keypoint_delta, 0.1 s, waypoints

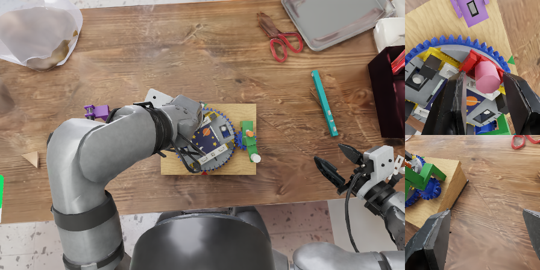R 272 595 107, -50 45 74, 86 25 43, 65. L -27 612 192, 2 96 28, 41 -26 87, 33. Camera 737, 0 97 24, 100 0 0

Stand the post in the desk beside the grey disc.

R500501500495498498502500503 L500475493499498505496501497
